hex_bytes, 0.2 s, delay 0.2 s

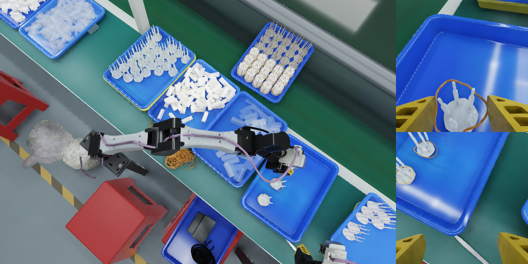R 347 788 -151, 10 77 63, 99 0 -15, 62. L 338 866 118, 81 51 -29, -33 -1 -94, 44. Camera 947, 0 96 26, 100 0 0

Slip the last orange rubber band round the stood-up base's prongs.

80080080080080080056A7CA7FA81D800800800920
